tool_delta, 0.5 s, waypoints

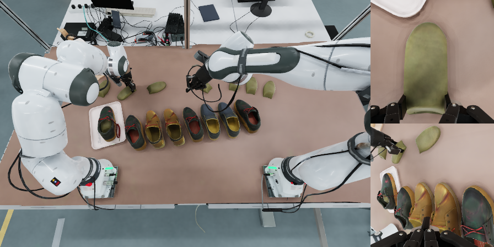R 5 658 437, -59 80 -8, 80 60 3, 0. L -416 913 619, -11 98 -14, -73 1 69, 55. Camera 931, -1 94 35, 100 1 0

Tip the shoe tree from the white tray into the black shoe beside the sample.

R497488518502500500500 L562442391506499540460
